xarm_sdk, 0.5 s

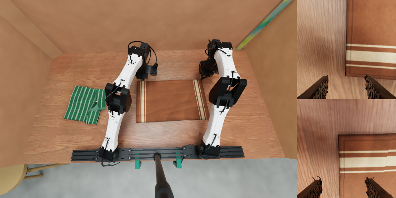R 477 -329 63, -3 1 -100, -100 0 3, 40. L 479 73 79, 6 -2 -100, -100 -1 -6, 42. Camera 67 35 782, 34 0 -94, -3 -100 -2
right.set_servo_cartesian([477.2, -328.8, 62.7, 178.3, 0.6, -90.1])
right.set_gripper_position(363)
left.set_servo_cartesian([479.5, 73.0, 78.8, -176.6, -1.4, -89.5])
left.set_gripper_position(375)

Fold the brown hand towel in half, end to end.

right.set_servo_cartesian([479.5, -325.6, 66.8, 179.5, 0.2, -90.0])
right.set_gripper_position(372)
left.set_servo_cartesian([479.9, 82.2, 65.0, -178.0, -0.3, -90.2])
left.set_gripper_position(377)
